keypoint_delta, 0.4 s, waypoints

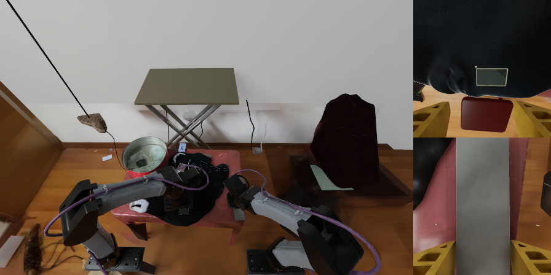R 125 803 321, -1 92 40, 100 -2 6, 43. L -128 754 272, -1 100 1, 99 1 10, 54. Camera 830, -1 75 66, 100 2 0

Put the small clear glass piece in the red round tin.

R497486513513489522486491517 L503497499498499499507500499
